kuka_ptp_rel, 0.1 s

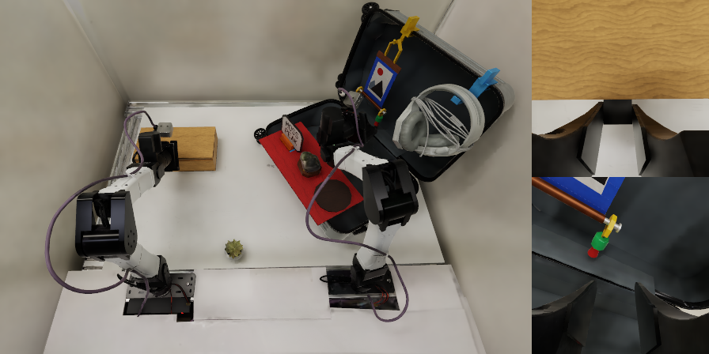R joints 14 106 66 28 72 -18, 452 -360 213, 52 -85 -6, -73 -48 49, 43. L joints 2 90 49 0 1 1, 408 315 93, 77 1 -64, 1 -100 0, 30. Camera -180 5 950, 52 -2 -86, -2 -100 2

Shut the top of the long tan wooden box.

R: GRIP(43.9)
L: PTP_REL {A1 0.01, A2 0.01, A3 0.10, A4 0.12, A5 -0.09, A6 -0.02}
L: GRIP(24.4)
